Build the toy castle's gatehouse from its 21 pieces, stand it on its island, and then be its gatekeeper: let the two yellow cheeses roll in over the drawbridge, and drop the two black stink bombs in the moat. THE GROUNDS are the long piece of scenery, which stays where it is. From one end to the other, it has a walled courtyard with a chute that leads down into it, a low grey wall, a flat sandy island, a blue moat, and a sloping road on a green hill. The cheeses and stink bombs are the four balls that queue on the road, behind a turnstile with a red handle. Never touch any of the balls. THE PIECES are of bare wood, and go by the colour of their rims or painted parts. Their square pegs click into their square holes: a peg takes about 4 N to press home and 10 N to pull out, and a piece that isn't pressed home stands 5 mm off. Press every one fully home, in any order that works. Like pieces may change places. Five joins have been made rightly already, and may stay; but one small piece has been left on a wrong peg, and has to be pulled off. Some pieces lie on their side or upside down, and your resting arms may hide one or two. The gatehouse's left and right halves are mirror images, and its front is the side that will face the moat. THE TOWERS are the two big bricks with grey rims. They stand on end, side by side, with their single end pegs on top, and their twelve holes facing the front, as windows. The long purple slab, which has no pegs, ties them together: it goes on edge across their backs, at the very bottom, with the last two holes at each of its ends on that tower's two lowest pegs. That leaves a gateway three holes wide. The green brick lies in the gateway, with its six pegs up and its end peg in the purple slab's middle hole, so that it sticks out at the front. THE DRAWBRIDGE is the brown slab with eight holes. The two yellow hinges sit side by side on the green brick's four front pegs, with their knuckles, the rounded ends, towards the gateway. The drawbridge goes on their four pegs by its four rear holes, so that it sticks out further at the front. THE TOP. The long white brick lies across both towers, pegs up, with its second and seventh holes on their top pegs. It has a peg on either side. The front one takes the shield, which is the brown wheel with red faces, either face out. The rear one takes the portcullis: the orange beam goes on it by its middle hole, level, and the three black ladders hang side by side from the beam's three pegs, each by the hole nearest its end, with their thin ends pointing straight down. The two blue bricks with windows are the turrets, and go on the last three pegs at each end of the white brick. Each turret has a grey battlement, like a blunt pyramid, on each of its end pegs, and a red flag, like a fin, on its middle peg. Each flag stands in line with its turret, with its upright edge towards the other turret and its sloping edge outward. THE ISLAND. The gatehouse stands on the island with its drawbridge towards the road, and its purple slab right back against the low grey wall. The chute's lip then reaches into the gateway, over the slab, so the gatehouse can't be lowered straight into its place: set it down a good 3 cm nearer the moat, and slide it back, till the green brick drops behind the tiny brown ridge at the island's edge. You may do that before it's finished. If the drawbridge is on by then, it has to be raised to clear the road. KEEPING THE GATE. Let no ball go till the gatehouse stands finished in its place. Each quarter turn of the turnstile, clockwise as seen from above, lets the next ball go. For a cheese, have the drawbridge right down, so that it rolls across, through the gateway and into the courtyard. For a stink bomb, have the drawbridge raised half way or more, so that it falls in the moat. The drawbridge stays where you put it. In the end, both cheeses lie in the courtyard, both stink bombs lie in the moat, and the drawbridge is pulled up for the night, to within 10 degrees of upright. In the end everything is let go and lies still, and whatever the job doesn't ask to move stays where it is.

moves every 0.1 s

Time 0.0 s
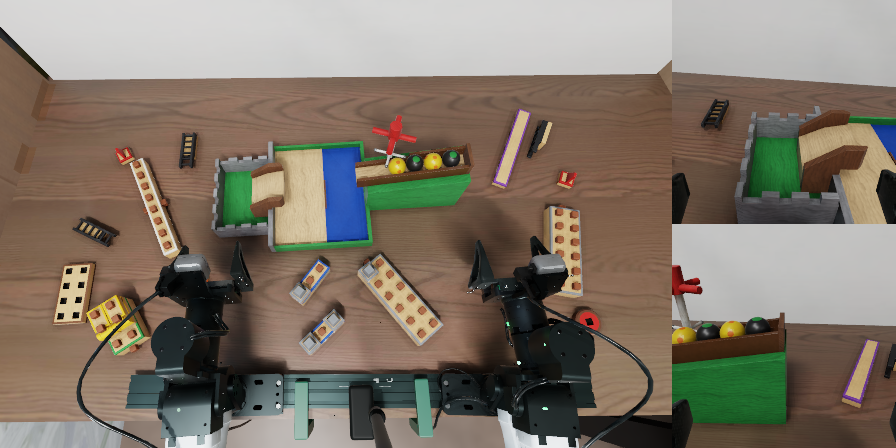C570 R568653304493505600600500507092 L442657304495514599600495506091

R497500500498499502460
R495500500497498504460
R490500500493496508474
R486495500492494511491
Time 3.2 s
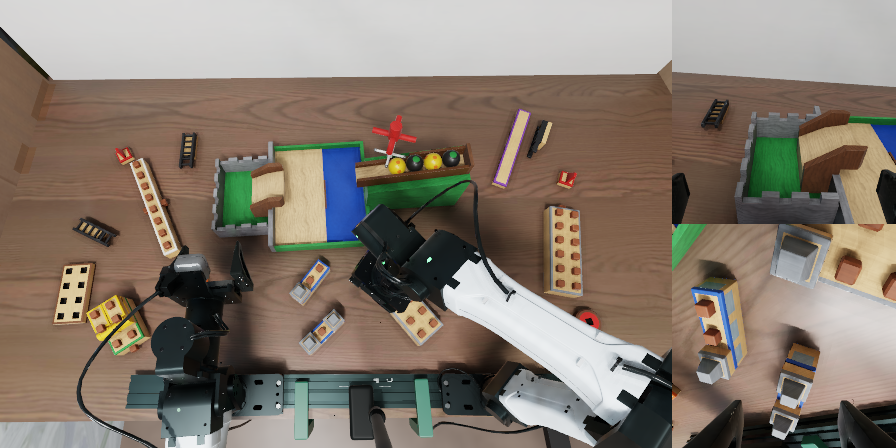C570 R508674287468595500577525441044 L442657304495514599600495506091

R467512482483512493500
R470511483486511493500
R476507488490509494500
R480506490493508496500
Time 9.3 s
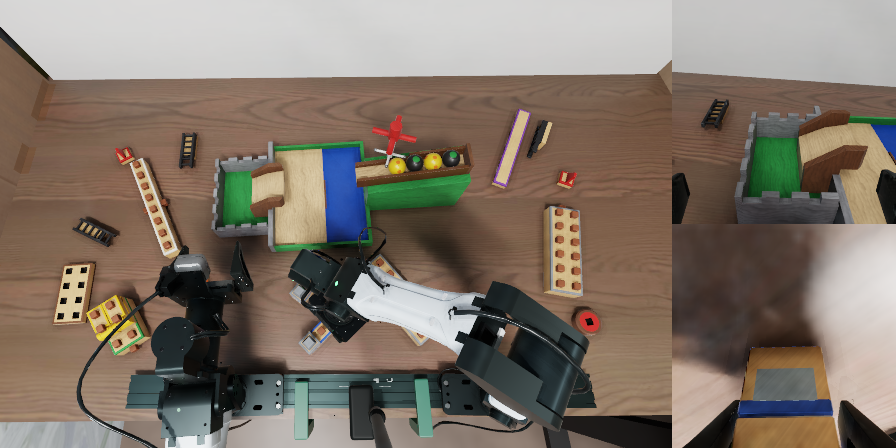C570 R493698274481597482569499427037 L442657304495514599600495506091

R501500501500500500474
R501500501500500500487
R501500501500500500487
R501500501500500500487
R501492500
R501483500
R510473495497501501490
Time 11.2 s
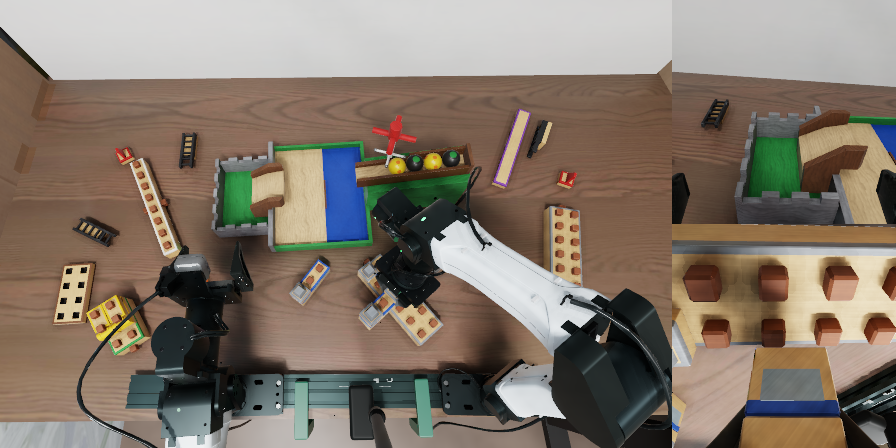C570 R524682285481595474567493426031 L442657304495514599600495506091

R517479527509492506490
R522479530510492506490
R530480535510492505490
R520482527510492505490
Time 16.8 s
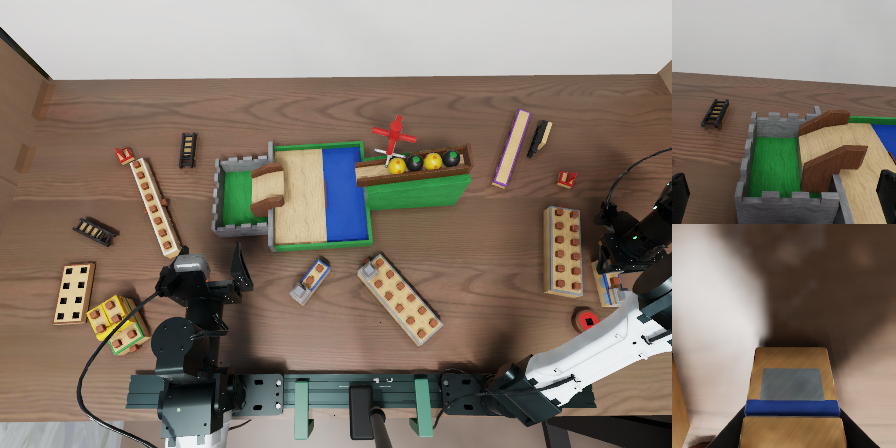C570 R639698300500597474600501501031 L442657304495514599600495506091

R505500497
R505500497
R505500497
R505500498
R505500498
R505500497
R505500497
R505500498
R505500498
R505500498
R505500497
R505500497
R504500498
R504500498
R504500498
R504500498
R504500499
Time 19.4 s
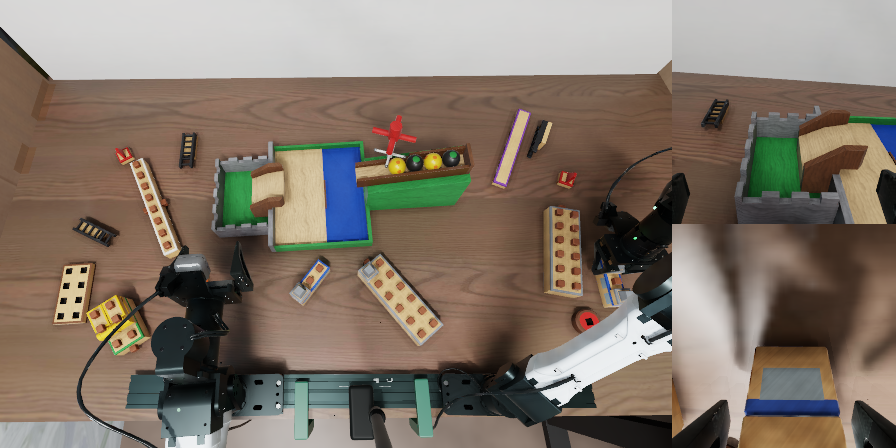C570 R640698300501596474600500503056 L442657304495514599600495506091

R499497501
R499498501
R499498501
R499497501
R499497501
R499497501
R499498501
R499498501
R499497501
R499497501
R499498501
R499497501
R499498501
R499497501
R499497501
R499498501
R499497501
R499498501
R499497501
R499497501
R499497501
R499497501
R499497501
R499498501
R499497501
R499497501
R499497501
R499489503
R499481506
R501465512
R506452521505502497500
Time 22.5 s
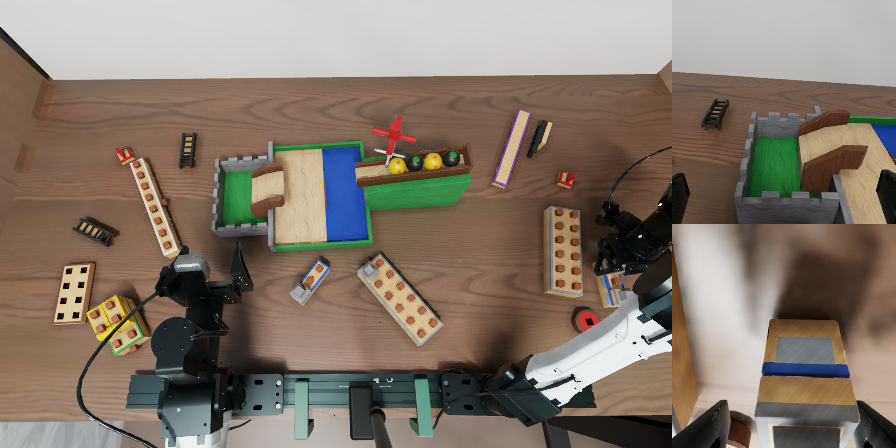C570 R639693299498596471600503503056 L442657304495514599600495506091

R505453536512506492500
R500459547517510489500
R494466551522513489500
R493469554526515488500
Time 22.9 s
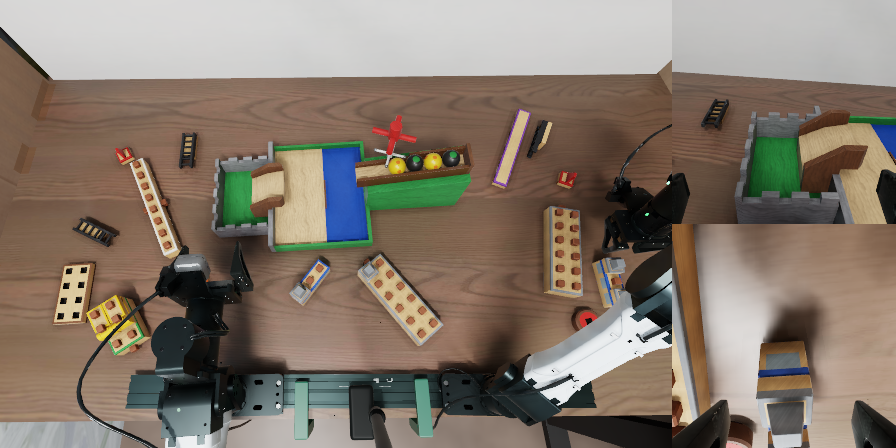C570 R641686311508598482600492497056 L442657304495514599600495506091

R490472553527515490500
R483478547526515494500
R478485544525515498500
R477487543525515500500
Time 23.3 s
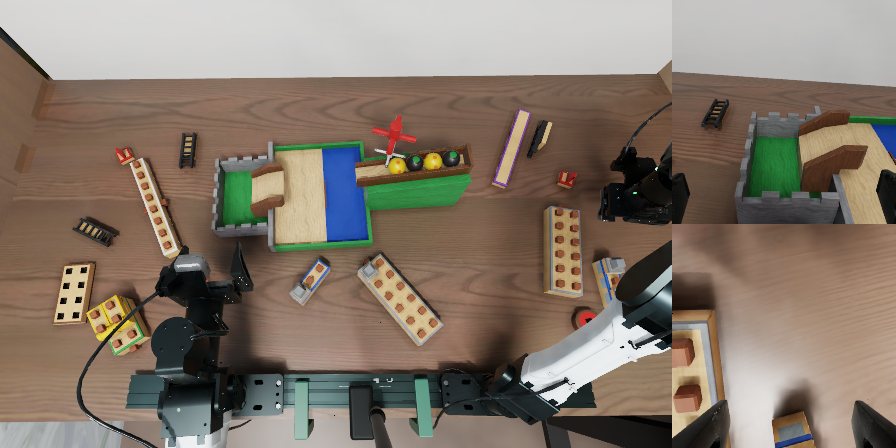C570 R639683327519598506597482482056 L442657304495514599600495506091

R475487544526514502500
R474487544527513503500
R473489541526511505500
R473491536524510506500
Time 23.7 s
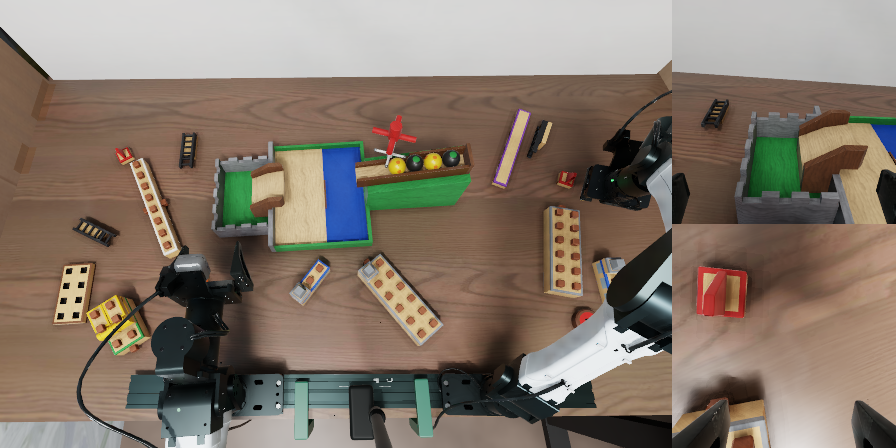C570 R635685340524593528593486467056 L442657304495514599600495506091

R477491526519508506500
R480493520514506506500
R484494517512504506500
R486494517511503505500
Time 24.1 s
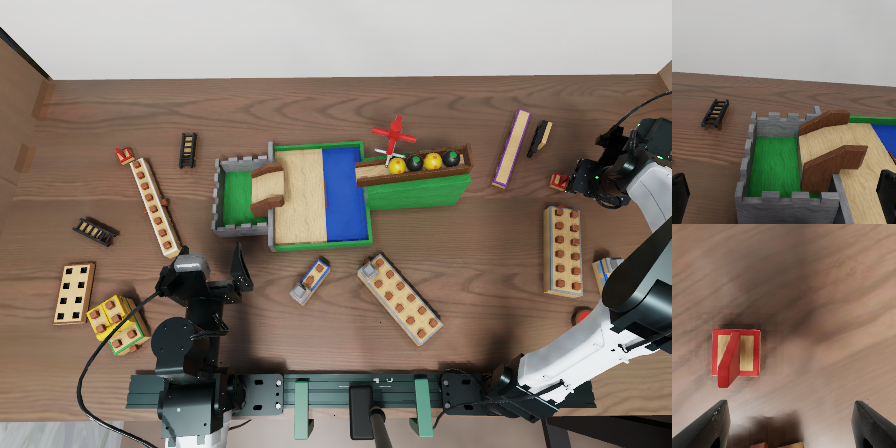C570 R632687346524589538592492461056 L442657304495514599600495506091

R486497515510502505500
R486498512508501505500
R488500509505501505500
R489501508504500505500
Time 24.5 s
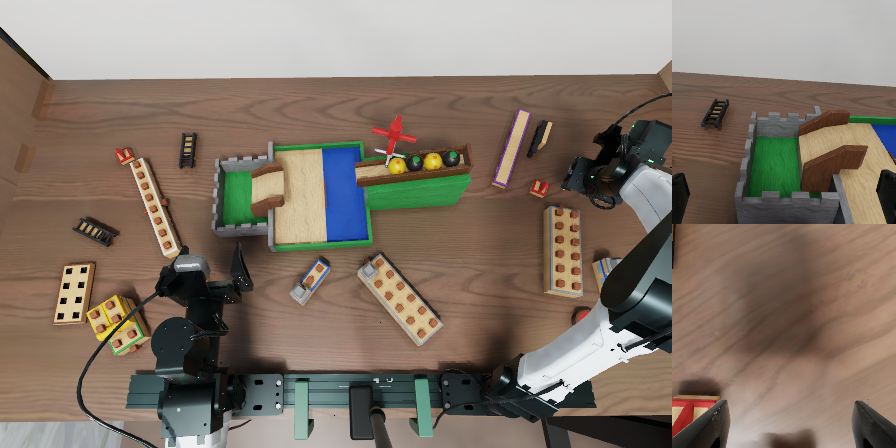C570 R631688348525587542591495458056 L442657304495514599600495506091

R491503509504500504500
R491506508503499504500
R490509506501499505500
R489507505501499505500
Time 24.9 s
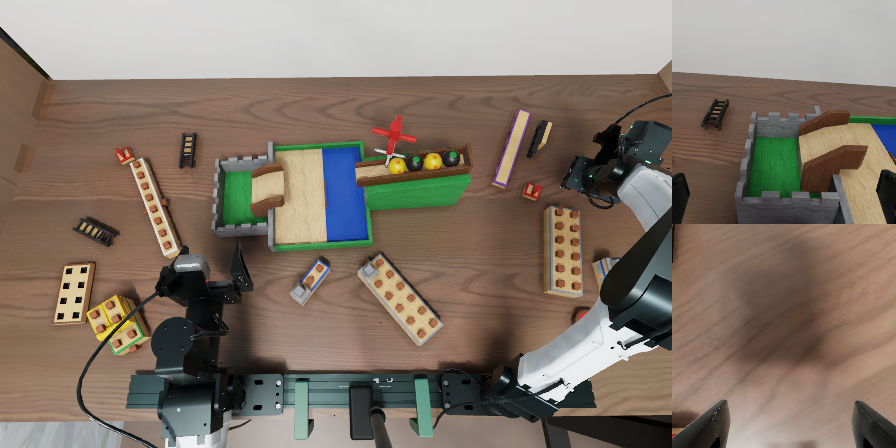C570 R632689350525587543591495458056 L442657304495514599600495506091

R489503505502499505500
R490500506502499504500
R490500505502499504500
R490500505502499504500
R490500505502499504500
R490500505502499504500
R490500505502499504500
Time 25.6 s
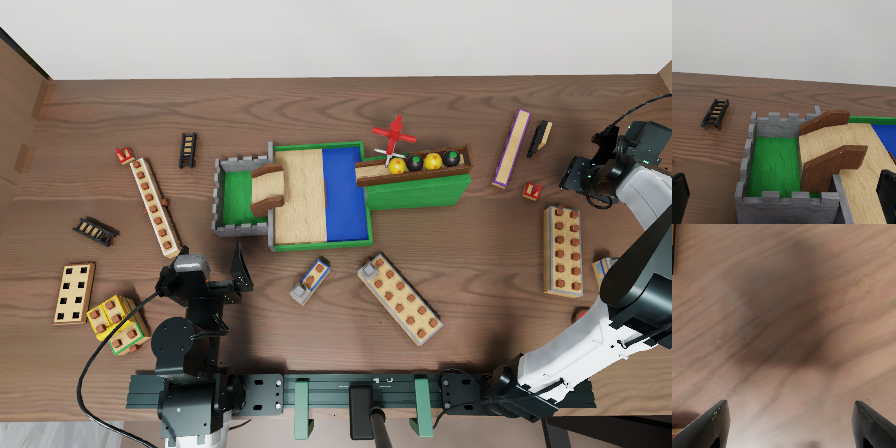C570 R631690350524587544591496458056 L442657304495514599600495506091

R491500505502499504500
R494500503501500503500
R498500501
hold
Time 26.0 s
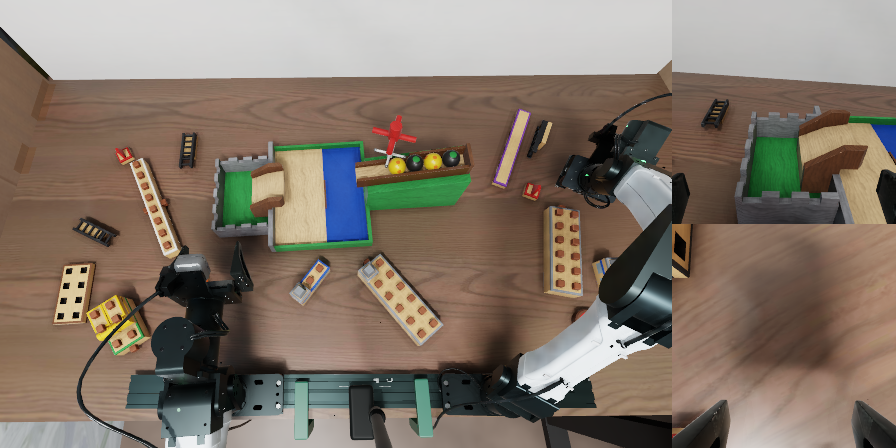C570 R629690351522587545591499459056 L442657304495514599600495506091

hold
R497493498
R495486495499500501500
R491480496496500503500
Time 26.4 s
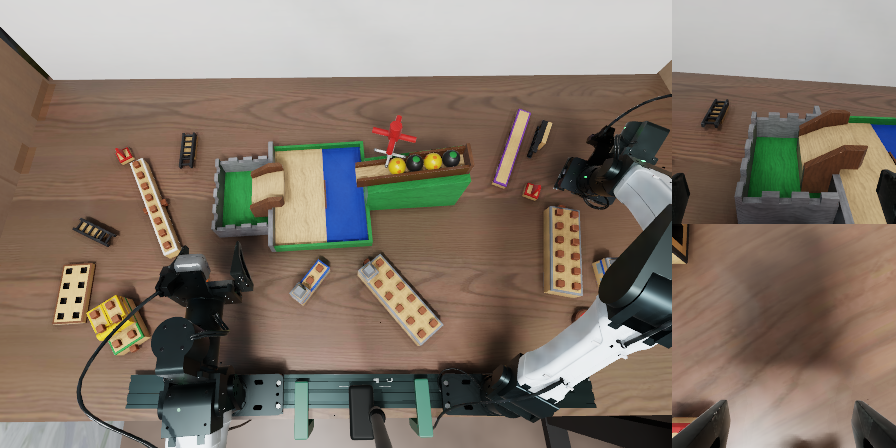C570 R627691348519590540591500459056 L442657304495514599600495506091

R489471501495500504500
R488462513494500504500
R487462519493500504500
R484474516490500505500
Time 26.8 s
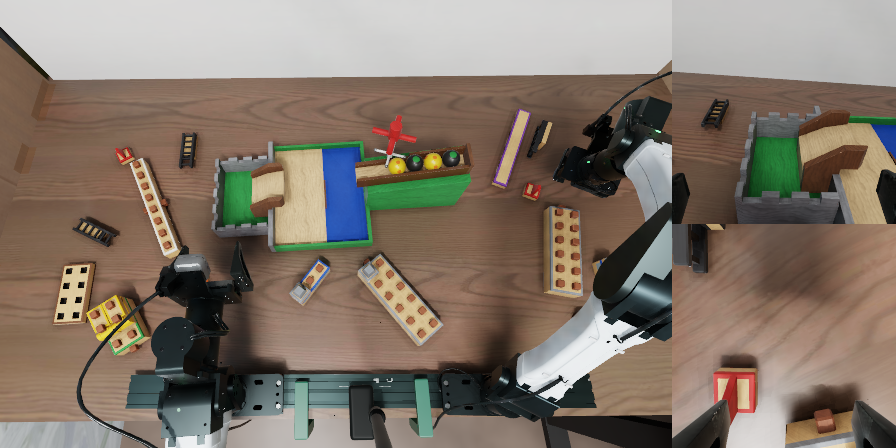C570 R620684348510596527592502460056 L442657304495514599600495506091

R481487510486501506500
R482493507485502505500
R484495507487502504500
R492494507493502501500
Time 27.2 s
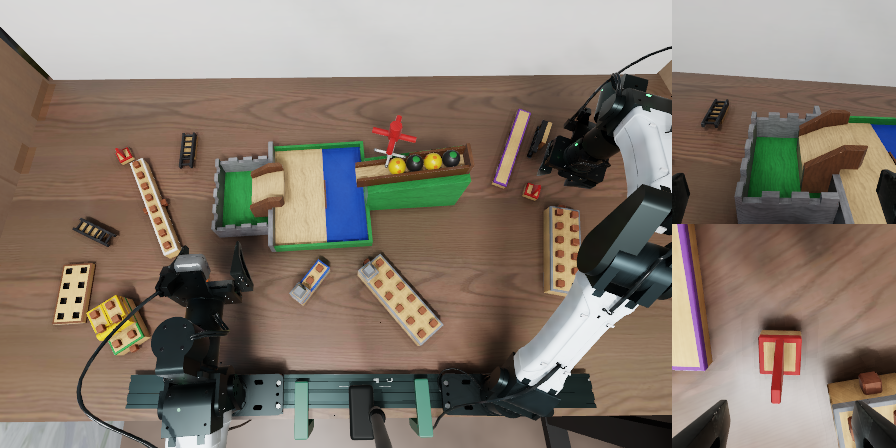C570 R612684348500600507591503460056 L442657304495514599600495506091

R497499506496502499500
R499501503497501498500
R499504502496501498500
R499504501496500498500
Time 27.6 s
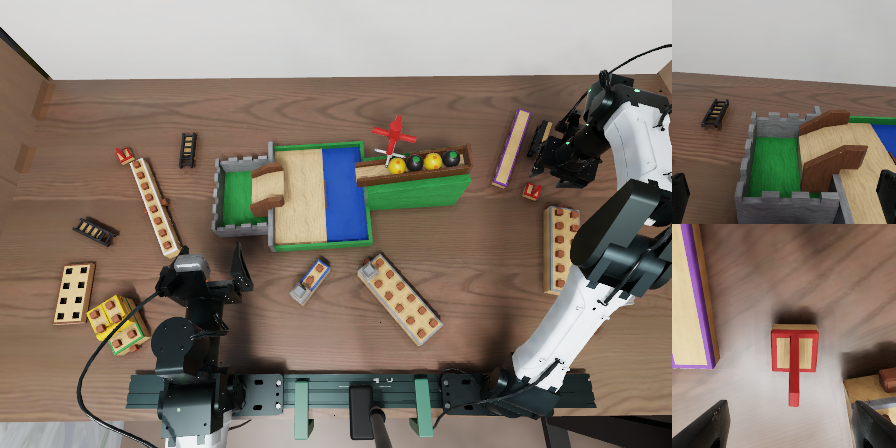C570 R609686348498600501591503459056 L442657304495514599600495506091

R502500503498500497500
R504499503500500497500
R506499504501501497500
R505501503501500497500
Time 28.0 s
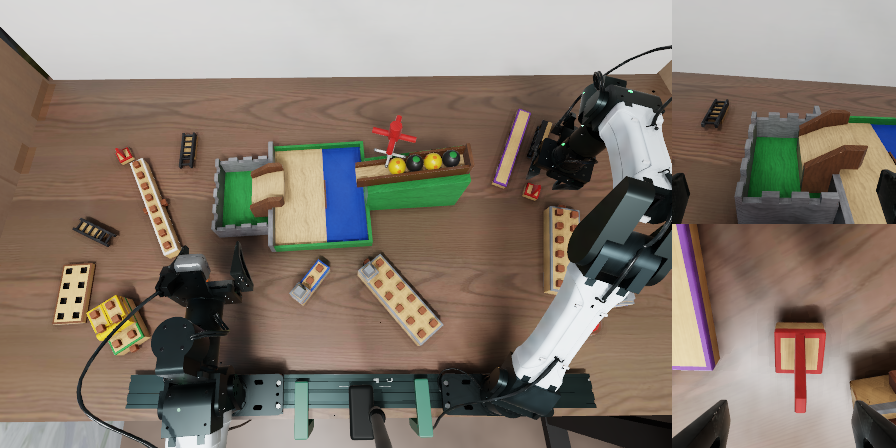C570 R609688348497600500591502458056 L442657304495514599600495506091

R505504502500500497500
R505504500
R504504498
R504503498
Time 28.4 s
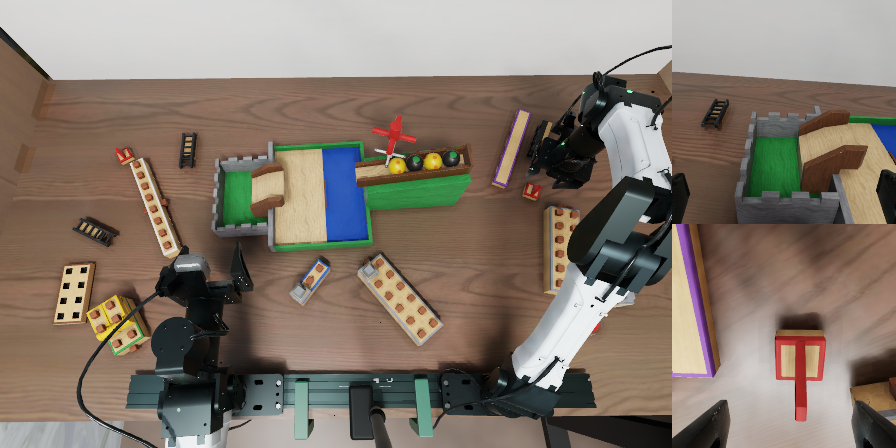C570 R609688349498600501591502458056 L442657304495514599600495506091

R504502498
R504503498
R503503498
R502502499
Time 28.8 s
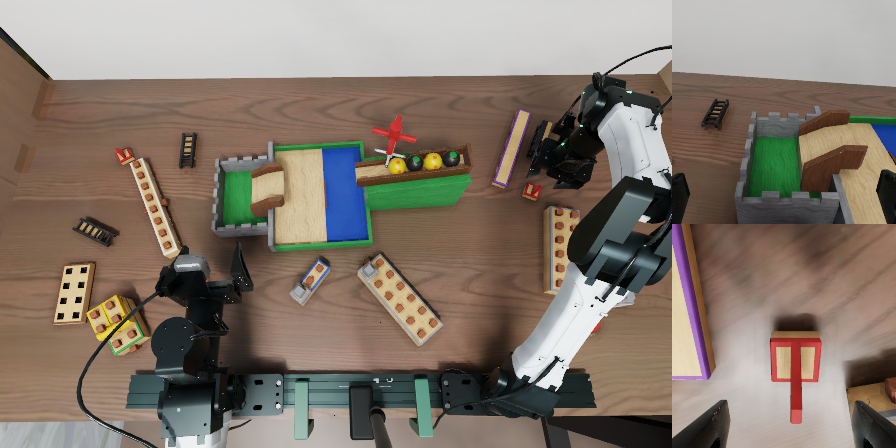C570 R609689349499600500591501458056 L442657304495514599600495506091

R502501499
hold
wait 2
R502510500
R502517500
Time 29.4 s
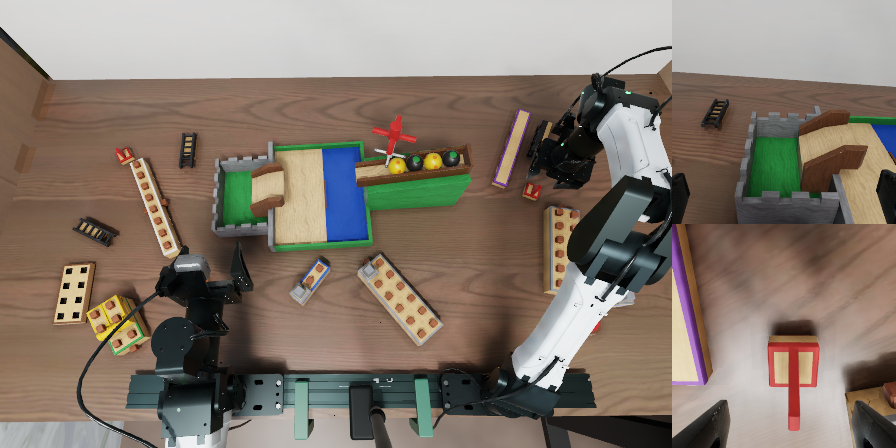C570 R610690349500600501591500458056 L442657304495514599600495506091

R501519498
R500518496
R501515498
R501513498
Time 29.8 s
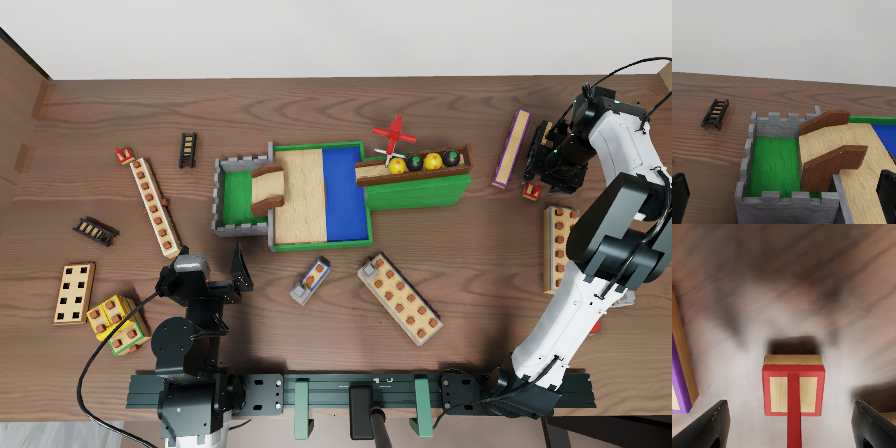C570 R610696349500600500591500458056 L442657304495514599600495506091

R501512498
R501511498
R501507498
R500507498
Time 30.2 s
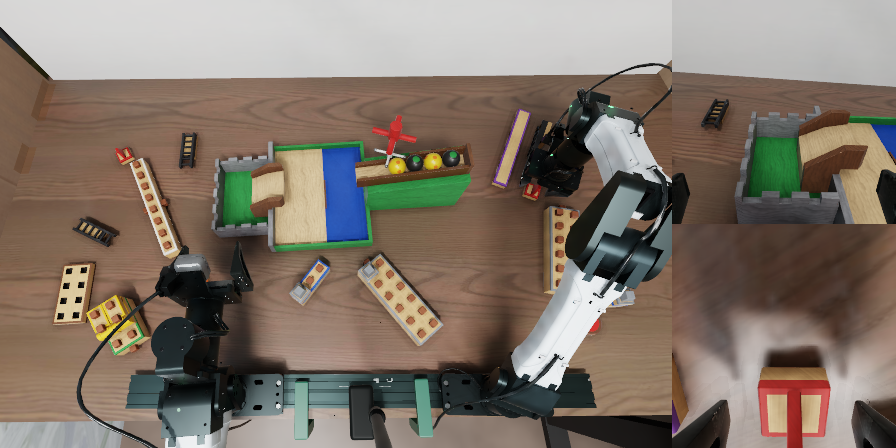C570 R610699349500600500591500458056 L442657304495514599600495506091

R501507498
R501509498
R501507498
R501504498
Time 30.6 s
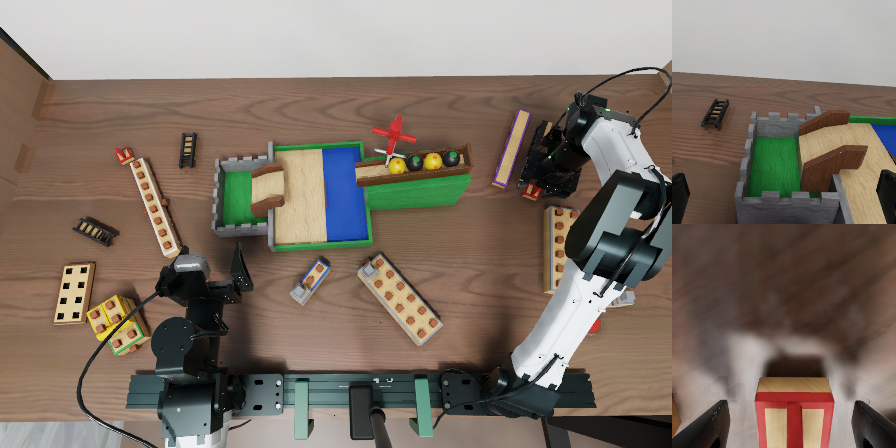C570 R610701349500600500591500458056 L442657304495514599600495506091

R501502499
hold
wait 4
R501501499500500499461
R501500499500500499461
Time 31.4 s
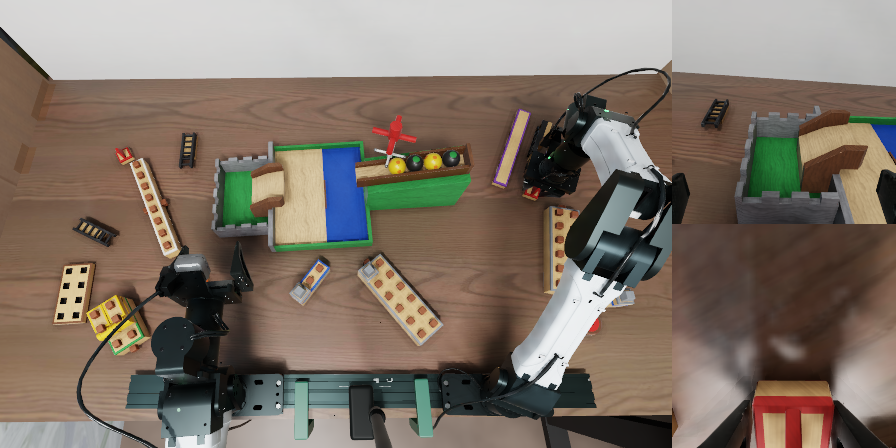C570 R610701349500600500591500458033 L442657304495514599600495506091

R500499499500500500482
R500499499500500500488
R500499499500500500488
R500499499500500500488
R500491499
R500483499
R506469497
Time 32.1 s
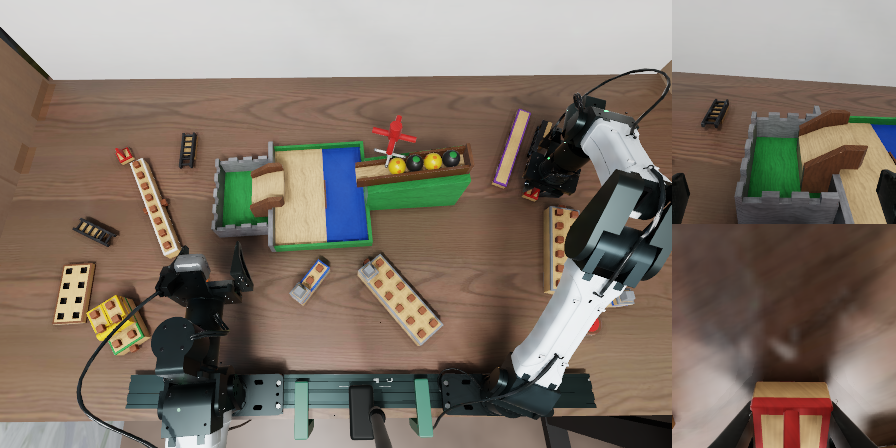C570 R609701347499600497591499458030 L442657304495514599600495506091

R511456497502498499490
R525444495506495498490
R537436488508492497490
R541437482509490497490
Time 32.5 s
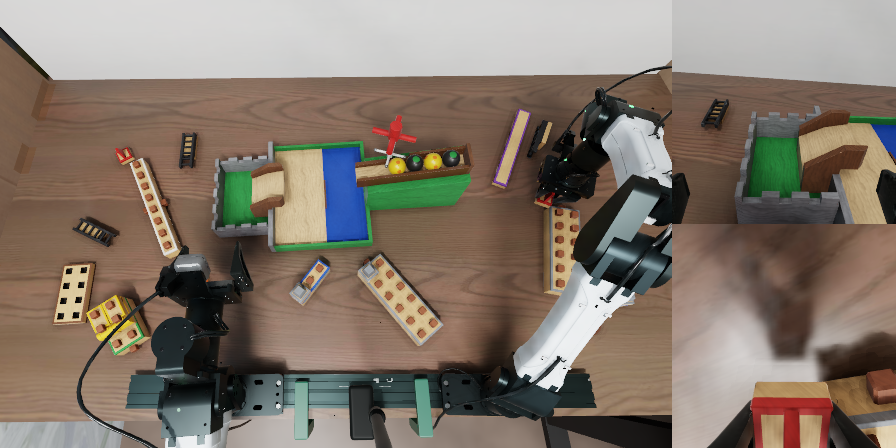C570 R615693340497600492592500461030 L442657304495514599600495506091

R539442482510489496490
R532450481508488496490
R526458475506487497490
R524464470504487498490
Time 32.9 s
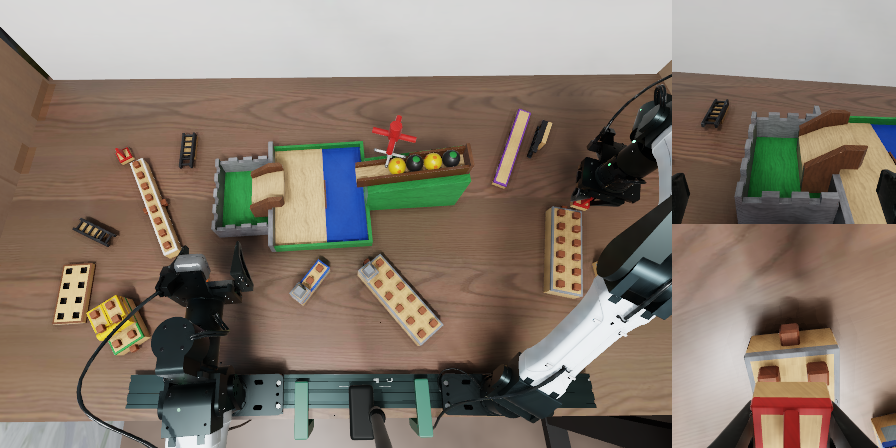C570 R625682333499600497595500469030 L442657304495514599600495506091

R523467466503488498490
R523469464503487498490
R521470462503487498490
R519472462503487498490
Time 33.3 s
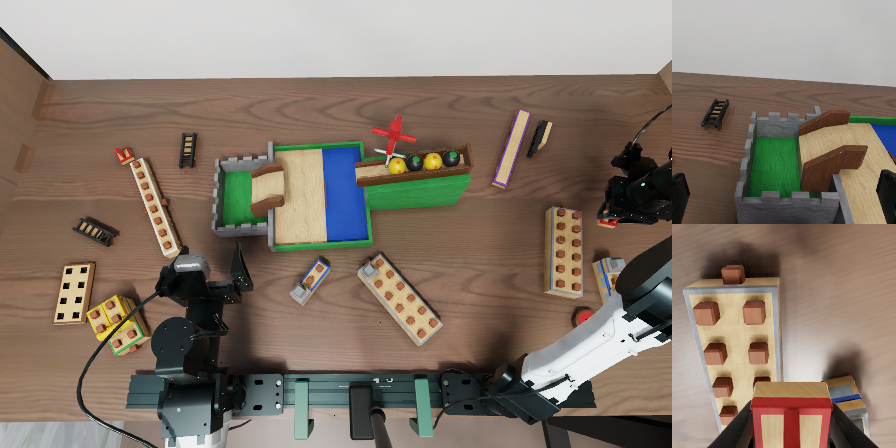C570 R633678321499600497597500478030 L442657304495514599600495506091

R517476460503486498490
R515479459503486498490
R514481459503486498490
R513487461504486498490
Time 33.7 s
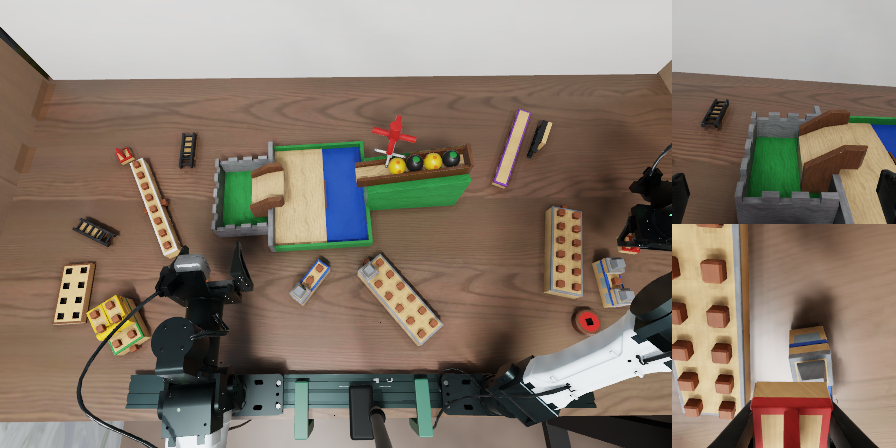C570 R637676307498600497599502487030 L442657304495514599600495506091

R511492464504486497490
R508494468503487498490
R504491479503489498490
R503494487504492497490
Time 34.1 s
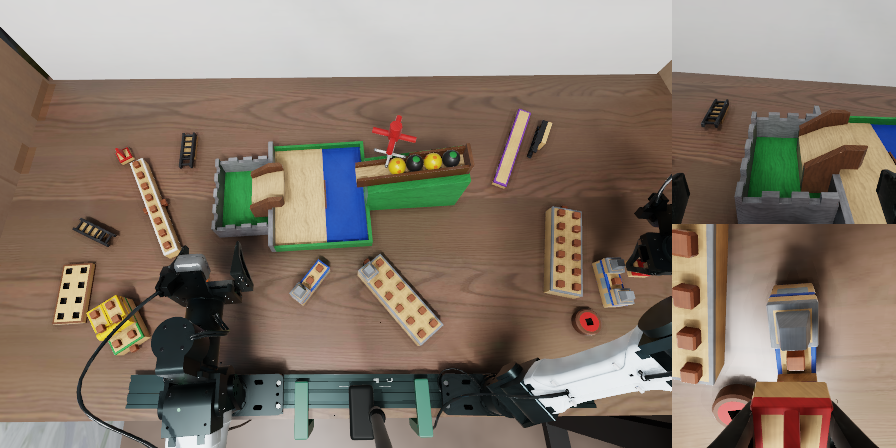C570 R639678297497600497600502497030 L442657304495514599600495506091

R502497491504493496490
R501499491503495497490
R501498492503496498490
R502495494503497497490
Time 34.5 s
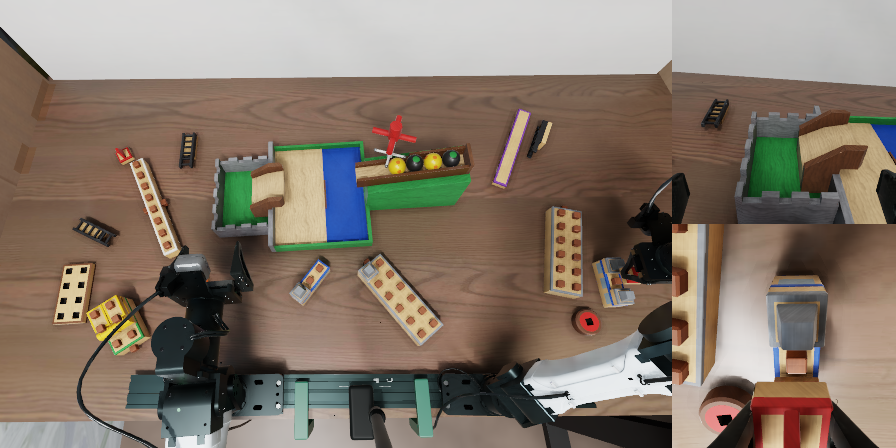C570 R639682295498600497600502501030 L442657304495514599600495506091

R503494496503498497490
R503494498504499497490
R503494499504499497490
R502495499503499497490
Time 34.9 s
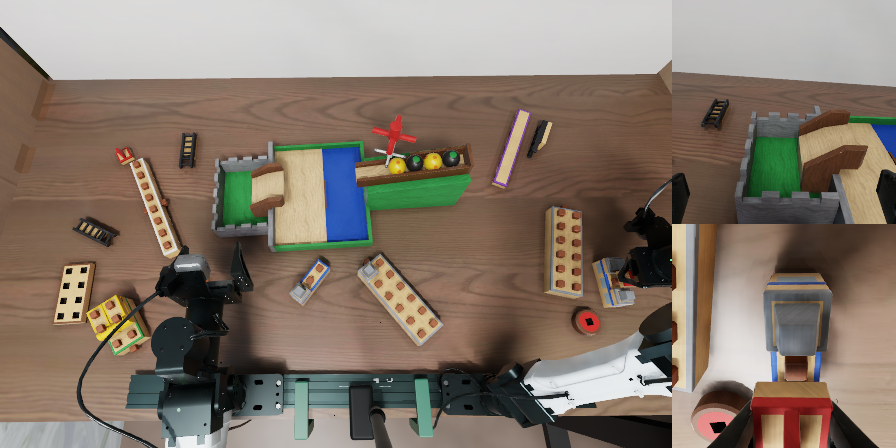C570 R639685294498600497600502502030 L442657304495514599600495506091

R502492500503499498490
R502490500503499498490
R503489500503499498490
R503489500503499498490
R503489500503499498490
R503489500503500498490
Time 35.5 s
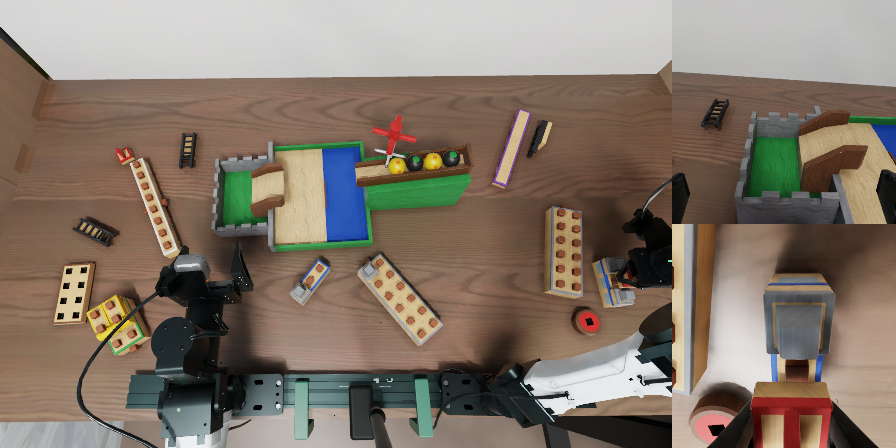C570 R639685294498600497600502502030 L442657304495514599600495506091

R503489500503500498490
R502489501503500497490
R502489501503500497490
R502489501503500498490
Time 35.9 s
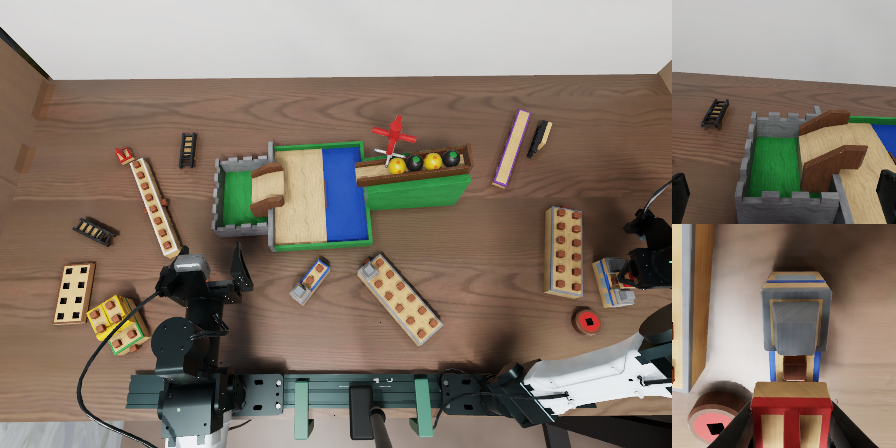C570 R639685293499600497600501502030 L442657304495514599600495506091

R502490501503500498490
R502491501503500498490
R502491501502500498490
R502491501502500498490
R502491501502500498490
R502491501503500498490
R502491501503500498490
R502491501
R501493501
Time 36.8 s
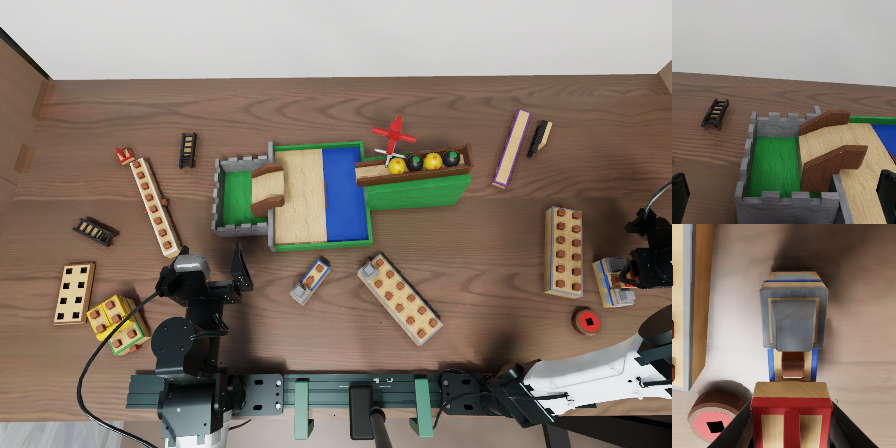C570 R639684294499600498600501502030 L442657304495514599600495506091

R501493501
R501493501
R501493501
R501493501
R501493501
R501495500
R501498500
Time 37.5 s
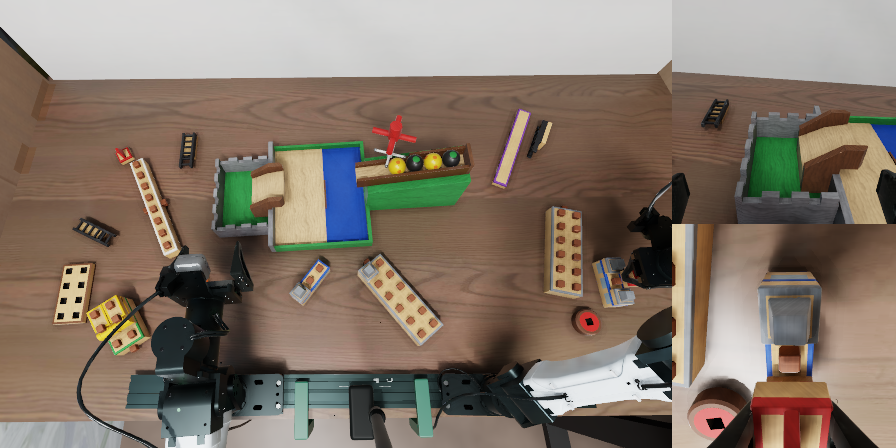C570 R640683294501600499600499502030 L442657304495514599600495506091

hold
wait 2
R499504501
R499507502
R498509502
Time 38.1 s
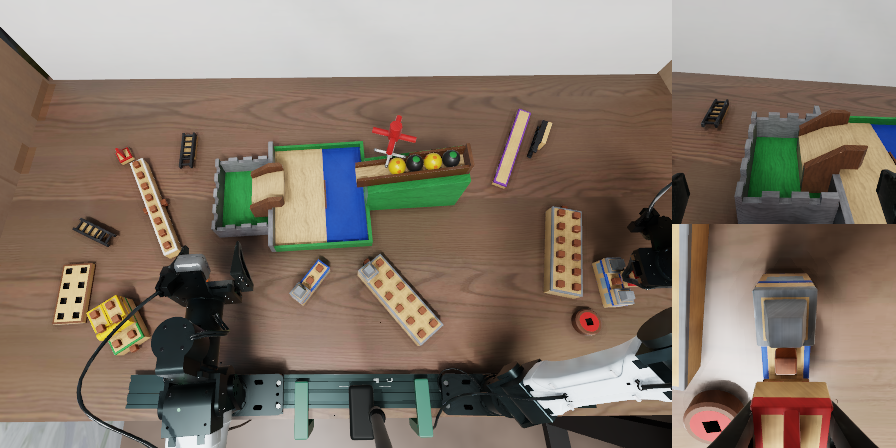C570 R640683294502600500600498502030 L442657304495514599600495506091

R498511502
R498512502
R497514502
R496513502499499503490
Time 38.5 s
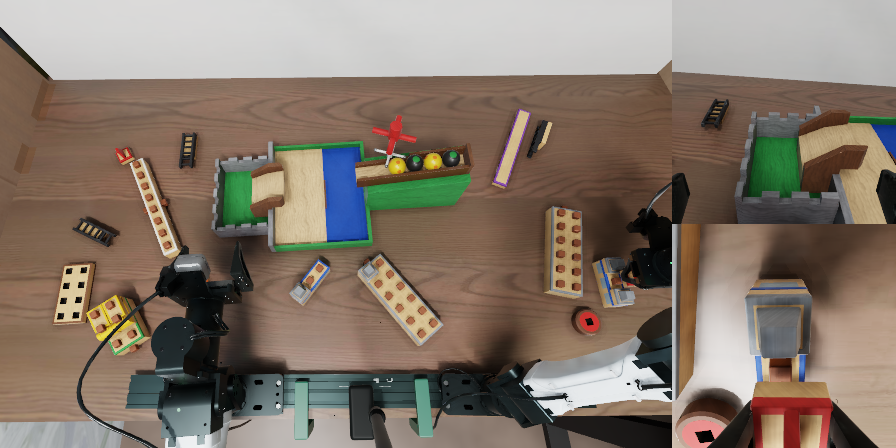C570 R641685294503600501600497502030 L442657304495514599600495506091

R496512501498499503490
R496511501498499503490
R496511501498500503490
R496511500498500503490
R496511500498500503490
R496511500498500503490
R496510500498500503490
R497510500498500503490
R497509500498500503490
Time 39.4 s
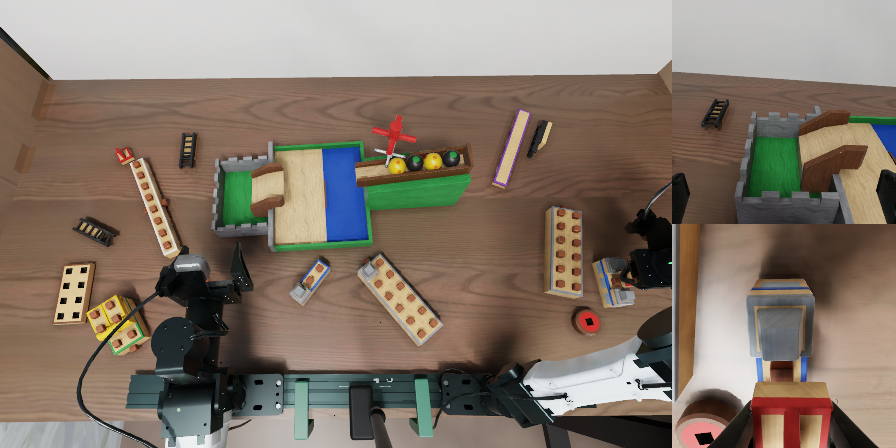C570 R641685294503600501600497502030 L442657304495514599600495506091

R497508500
R497508500
R497507501
R497507501
R497507500
R497507501
R497507501
R497507501
R497507500
R497507501
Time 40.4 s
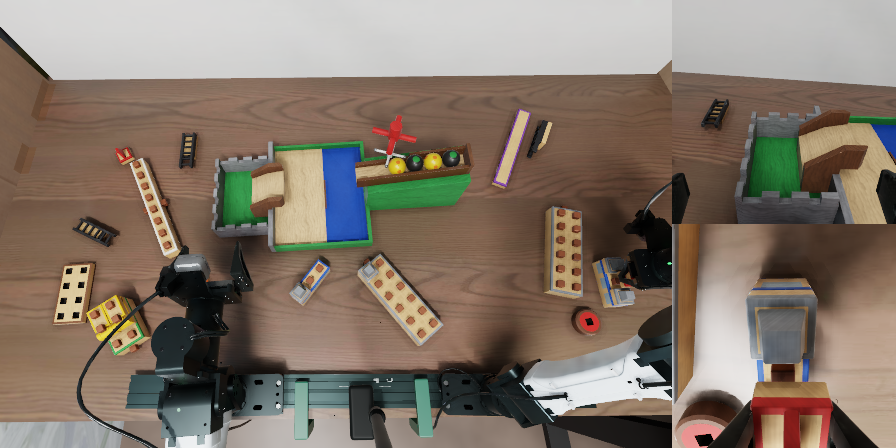C570 R641686294502600500600498502030 L442657304495514599600495506091

R498506501
R498504501
R498504501
R498504501
R498504501
R498504501
R498504501
R498503501
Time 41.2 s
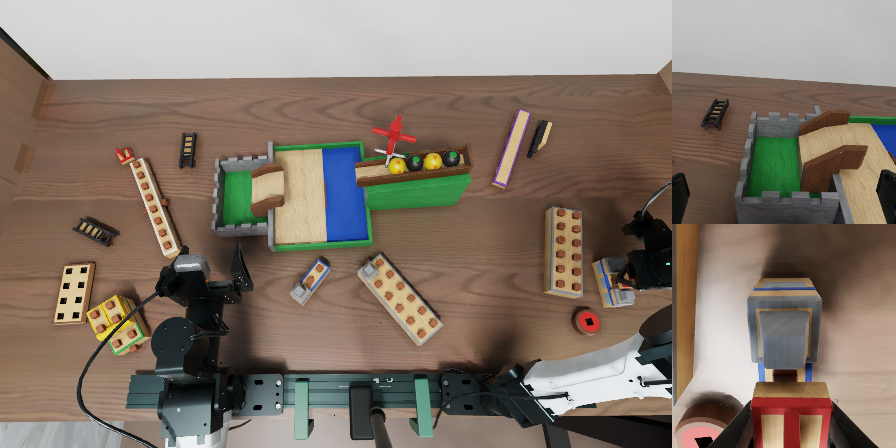C570 R640687294501600499600499502030 L442657304495514599600495506091

R499501501
hold
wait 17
R500501502506500500490
R500502502510500500490
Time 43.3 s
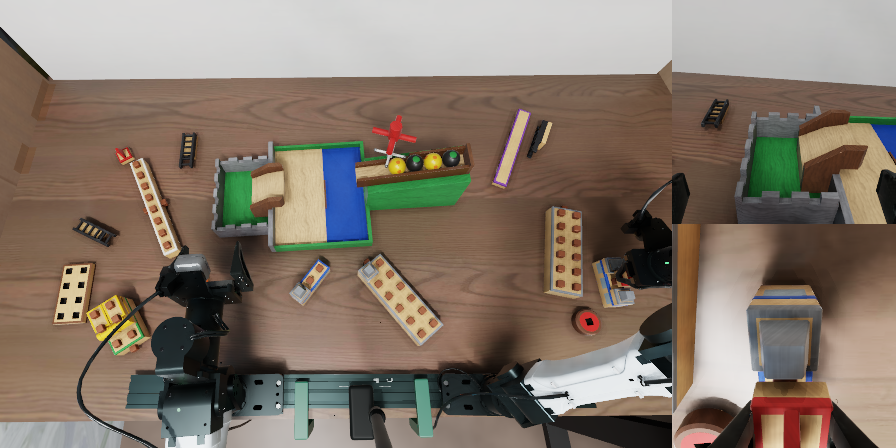C570 R641688296501600502600499502030 L442657304495514599600495506091

R497504500513499501490
R492504495514499502490
R493499495511498501490
R493499495506498501490
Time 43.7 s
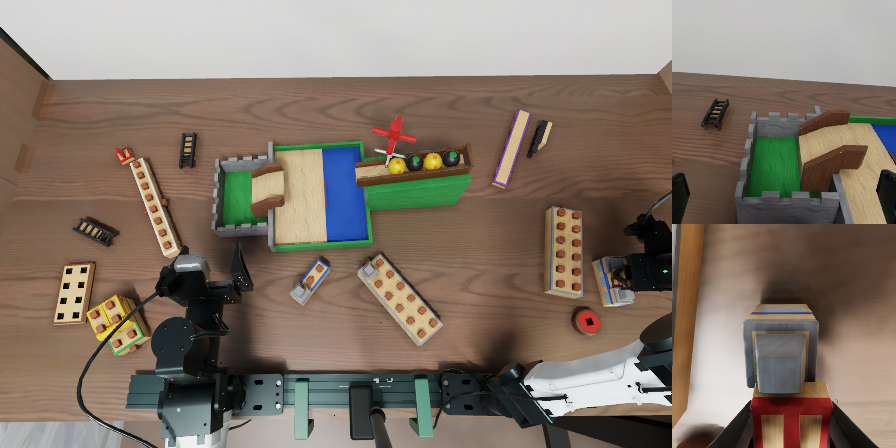C570 R641690296501599514600499502030 L442657304495514599600495506091

R494498495503498501490
R495498495
R495498494
R496498494
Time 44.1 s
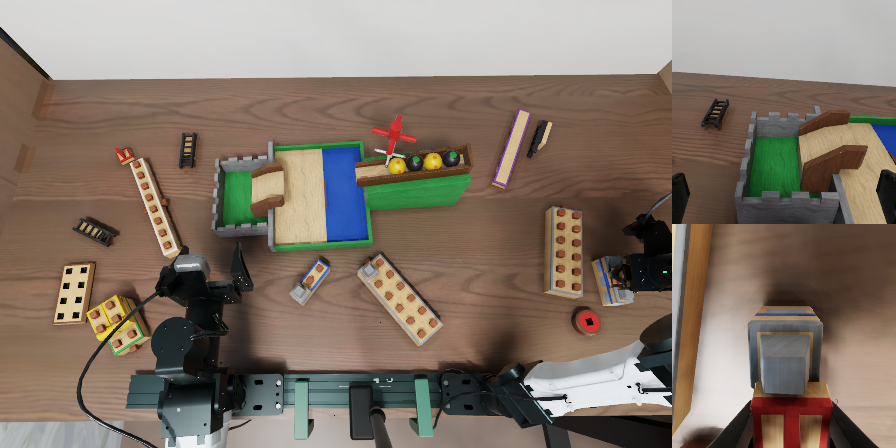C570 R640690297500599515600500502030 L442657304495514599600495506091

R496498493
R496498493
R496498493
R496498493
R496498493
R497498495
R499498497
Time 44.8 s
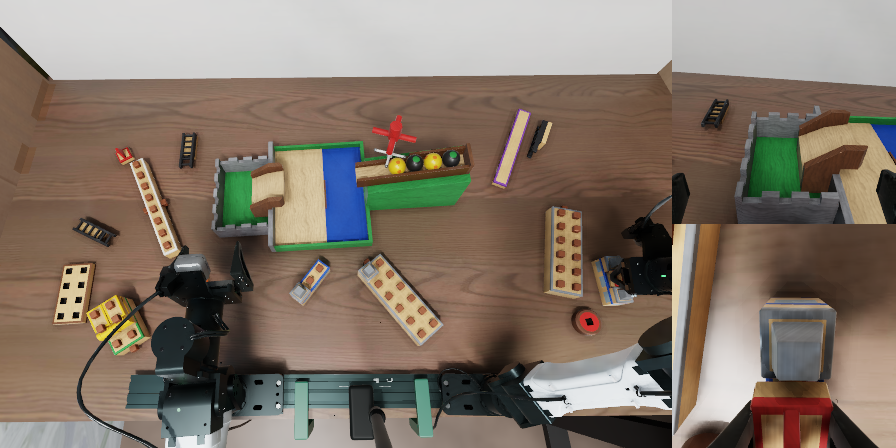C570 R639690295499599516600500503030 L442657304495514599600495506091

R501498499
R501498499
R501498499
R501498499
R501498499
R501498499
hold
